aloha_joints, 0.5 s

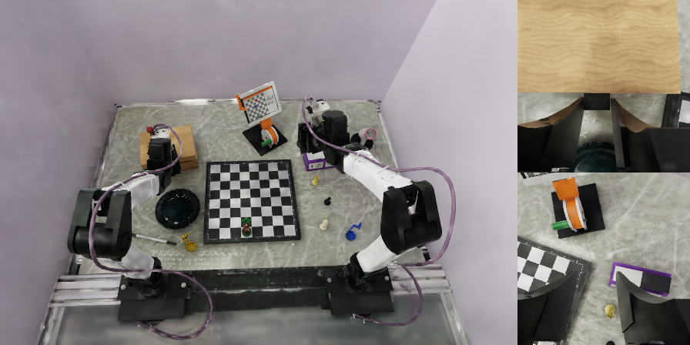R joints 15 90 60 -2 -5 -1, 429 -179 165, 79 29 -54, 33 -94 -2, 52. L joints -6 90 42 8 -15 -11, 396 297 75, 77 16 -62, 20 -98 0, 34. Camera -173 22 953, 52 -4 -86, -4 -100 2
[-0.113, 1.573, 0.739, 0.139, -0.256, -0.195, 0.40, 0.254, 1.573, 1.040, -0.043, -0.083, -0.019, 0.61]

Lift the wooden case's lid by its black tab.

[-0.083, 1.540, 1.092, -0.201, -0.237, -0.168, 0.00, 0.254, 1.573, 1.040, -0.043, -0.083, -0.019, 0.61]
